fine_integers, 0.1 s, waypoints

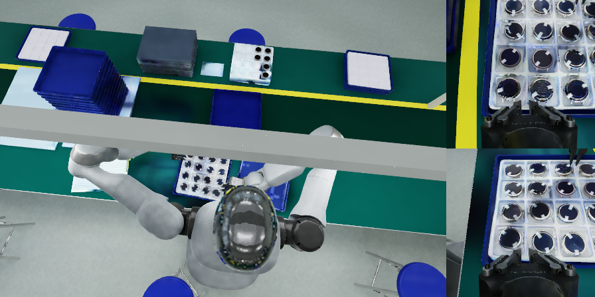R 207 63 30, 3 51 -86, 100 -7 0, 13. L 359 290 27, -3 -37 -93, -100 7 1, 14. Camera -23 53 1329, 34 2 -94, 10 -99 1
20696,6261,3006,-19913,-18533,-5452,1311,35886,28982,2677,19347,-20677,3691,1405

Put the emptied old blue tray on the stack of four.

21127,5552,4675,-20004,-18457,-5522,2450,35521,28120,4372,19229,-20721,3636,2452
